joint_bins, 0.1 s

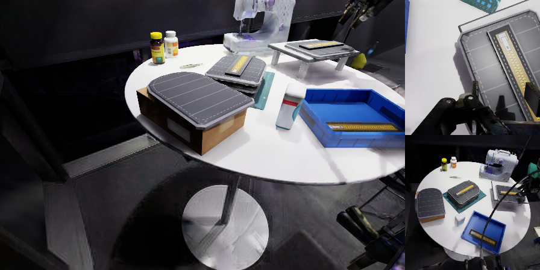R joints -41 29 12 -93 24 118 79, 633 -266 174, 23 35 -91, 87 -50 2, 58. Camera 289 508 273, 64 -44 -63, -54 -84 4

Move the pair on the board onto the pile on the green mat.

124 125 129 121 140 130 129 168
